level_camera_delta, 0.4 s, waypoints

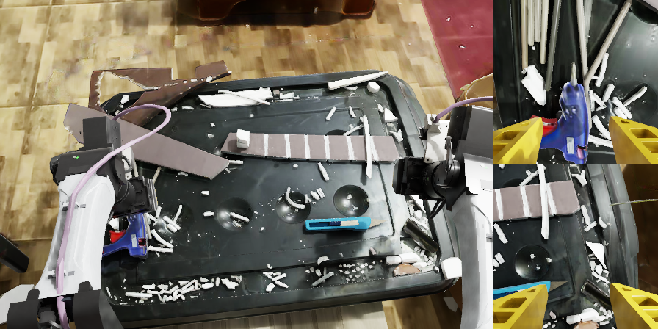R 297 718 321, 5 91 42, 99 0 -11, 51. L -238 792 302, -4 99 15, 98 0 22, 55. Camera 866, -1 90 44, 100 2 0

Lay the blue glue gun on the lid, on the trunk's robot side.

R500500500500500500501 L497522500500502500501
